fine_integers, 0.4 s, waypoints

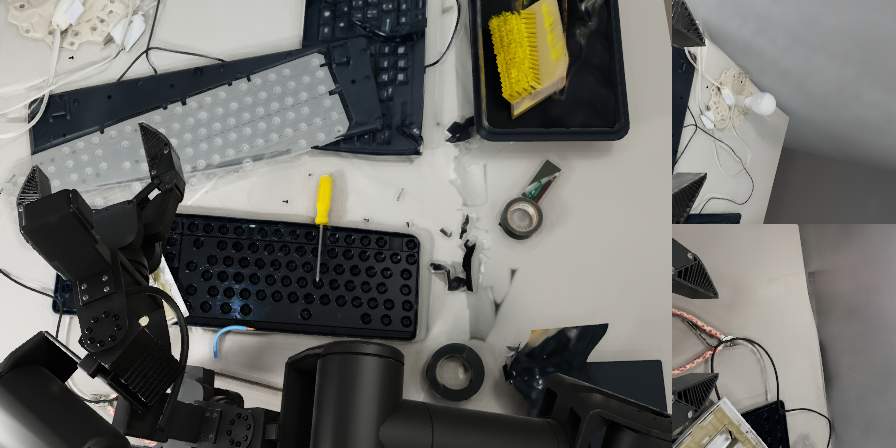R 238 263 69, 17 69 -70, 97 -25 0, 67. L 478 263 255, 91 23 -34, 29 -95 14, 106. Camera 152 45 1091, 26 -2 -96, -6 -100 0
23758,26259,6902,-19966,-15513,-8337,6746,47787,26257,25510,-24811,-4925,-17700,10629

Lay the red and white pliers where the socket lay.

22751,21374,8327,-19996,-15499,-8332,6832,47786,26266,25506,-24799,-4941,-17700,10600
